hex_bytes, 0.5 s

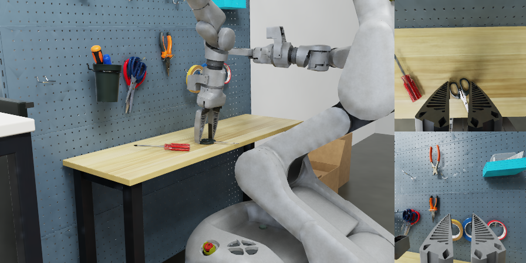R 118 38 1582, -86 -6 51, 51 0 86, 62. L 23 321 1385, -13 99 11, 65 0 76, 61. Camera 339, 0 21 98, 100 1 0

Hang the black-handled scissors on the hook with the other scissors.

80080080080080080077B8127F060572696E8B78D0
